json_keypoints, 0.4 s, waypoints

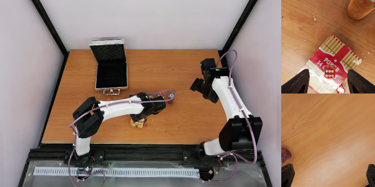R 291 -315 173, 21 -15 -97, -59 -80 -1, 89. L 219 31 81, 32 21 -92, 49 -87 -4, 47. Camera -172 -6 965, 51 2 -86, 1 -100 -2
{"right": {"points": [265.4, -297.0, 288.8, 322.9, -271.3, 173.2, 258.4, -358.6, 172.6]}, "left": {"points": [181.0, 4.8, 192.0, 235.3, 1.4, 80.0, 202.6, 59.7, 82.3]}}

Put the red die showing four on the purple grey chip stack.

{"right": {"points": [247.3, -268.0, 275.8, 295.3, -228.9, 161.2, 259.5, -323.3, 158.5]}, "left": {"points": [193.5, 59.4, 249.4, 254.2, 58.2, 138.0, 202.5, 121.8, 139.4]}}
